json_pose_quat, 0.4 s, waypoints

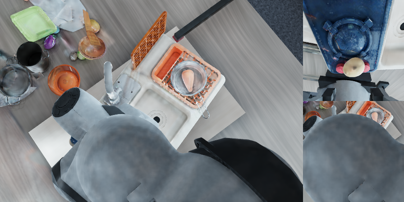R 166 9 184, -57 -12 -82, 22 -98 0, 42. Camera 130 -9 1122, 14 -11 -98, -60 -80 0
{"arm": {"position": [0.166, 0.009, 0.184], "rotation": [0.032, 0.947, 0.105, -0.302], "gripper": 0.042}}

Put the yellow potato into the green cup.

{"arm": {"position": [0.167, 0.010, 0.180], "rotation": [0.038, 0.947, 0.102, -0.302], "gripper": 0.041}}
